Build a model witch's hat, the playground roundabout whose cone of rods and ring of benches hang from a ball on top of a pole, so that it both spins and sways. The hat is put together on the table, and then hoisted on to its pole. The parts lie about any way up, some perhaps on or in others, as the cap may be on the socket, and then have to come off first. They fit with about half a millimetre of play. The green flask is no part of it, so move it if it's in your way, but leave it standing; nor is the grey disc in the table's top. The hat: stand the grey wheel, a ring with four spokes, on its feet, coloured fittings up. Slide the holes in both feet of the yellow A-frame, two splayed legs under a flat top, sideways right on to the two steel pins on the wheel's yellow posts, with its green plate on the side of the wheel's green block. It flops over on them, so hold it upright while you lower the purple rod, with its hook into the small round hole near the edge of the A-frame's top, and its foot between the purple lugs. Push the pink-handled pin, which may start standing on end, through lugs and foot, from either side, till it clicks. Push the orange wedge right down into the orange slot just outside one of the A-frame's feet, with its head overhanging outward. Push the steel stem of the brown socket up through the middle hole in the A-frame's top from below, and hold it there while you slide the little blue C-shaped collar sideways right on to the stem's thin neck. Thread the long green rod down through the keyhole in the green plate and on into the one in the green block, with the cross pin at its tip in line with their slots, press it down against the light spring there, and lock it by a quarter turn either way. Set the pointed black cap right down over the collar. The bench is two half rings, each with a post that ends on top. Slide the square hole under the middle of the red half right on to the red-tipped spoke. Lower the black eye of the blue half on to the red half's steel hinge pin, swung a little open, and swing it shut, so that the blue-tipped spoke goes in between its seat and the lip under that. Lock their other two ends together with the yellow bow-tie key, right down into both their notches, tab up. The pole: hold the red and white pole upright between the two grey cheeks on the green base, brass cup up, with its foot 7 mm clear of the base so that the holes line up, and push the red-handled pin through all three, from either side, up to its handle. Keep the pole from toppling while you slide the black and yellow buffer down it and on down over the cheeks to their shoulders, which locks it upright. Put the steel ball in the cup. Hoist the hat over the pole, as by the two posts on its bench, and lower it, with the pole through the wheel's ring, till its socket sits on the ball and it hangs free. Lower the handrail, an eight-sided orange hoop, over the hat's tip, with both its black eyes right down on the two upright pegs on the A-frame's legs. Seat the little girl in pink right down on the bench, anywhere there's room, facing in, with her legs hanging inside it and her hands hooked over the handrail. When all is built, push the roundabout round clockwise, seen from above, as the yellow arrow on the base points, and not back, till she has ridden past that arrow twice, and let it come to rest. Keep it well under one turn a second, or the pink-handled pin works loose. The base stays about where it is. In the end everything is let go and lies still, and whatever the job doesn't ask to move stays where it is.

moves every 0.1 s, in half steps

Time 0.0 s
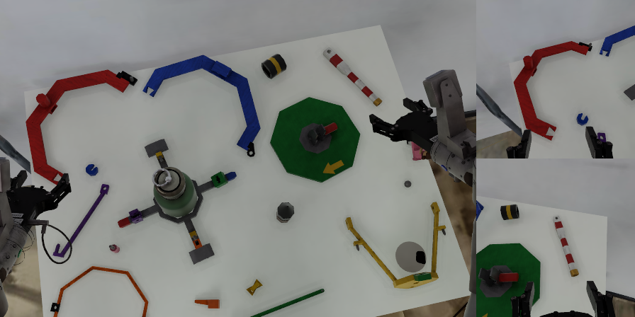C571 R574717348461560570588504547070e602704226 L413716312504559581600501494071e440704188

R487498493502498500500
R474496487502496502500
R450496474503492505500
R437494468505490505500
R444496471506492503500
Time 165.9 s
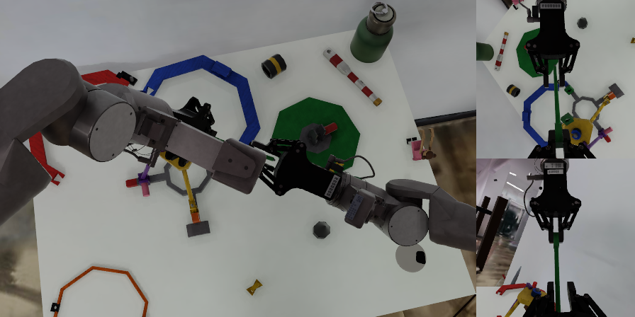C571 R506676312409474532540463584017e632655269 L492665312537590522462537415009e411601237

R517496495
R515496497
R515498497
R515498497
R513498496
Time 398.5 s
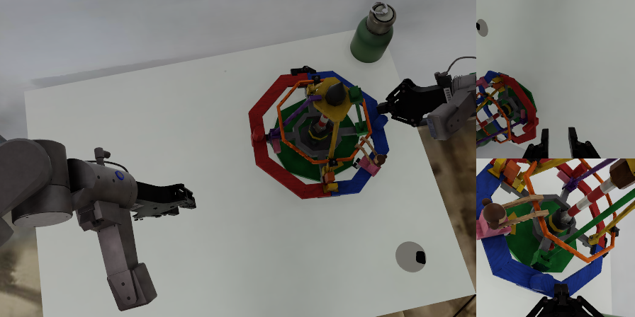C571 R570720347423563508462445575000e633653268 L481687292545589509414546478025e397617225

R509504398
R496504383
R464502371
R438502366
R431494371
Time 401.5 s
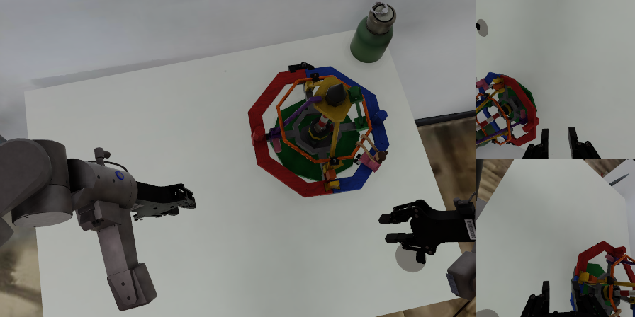C571 R564705288424564507462446575029e646616226 L481687292545589509414546478025e397617225

hold
hold
hold
hold
hold
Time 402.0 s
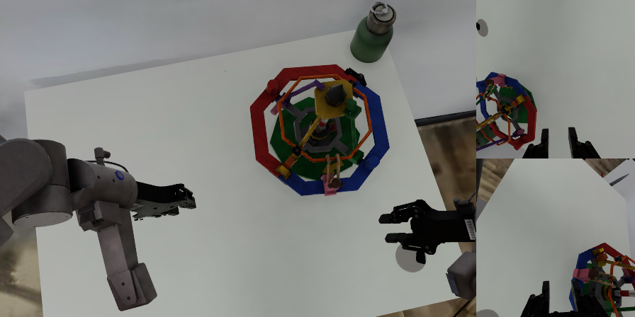C571 R564705288424564507462446575029e646616226 L481687292545589509414546478025e397617225

hold
hold
hold
hold
hold
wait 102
done
